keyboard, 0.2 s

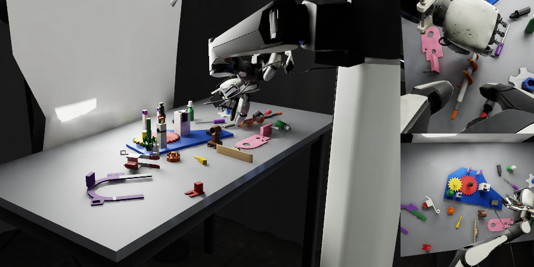R 220 325 1666, -41 77 -50, -60 18 78, 34, tips -12 -101 80, -12 -42 86, -23 -74 14, -41 -74 7, -58 -73 -5. L 124 465 1589, 9 99 7, -35 -4 93, 27, tips 13 -98 78, 13 -45 78, 18 -72 14, 35 -73 4, 53 -71 -3. Camera 492, 0 31 95, 100 0 0

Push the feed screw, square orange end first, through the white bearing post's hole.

R> x1 L> f4 z6
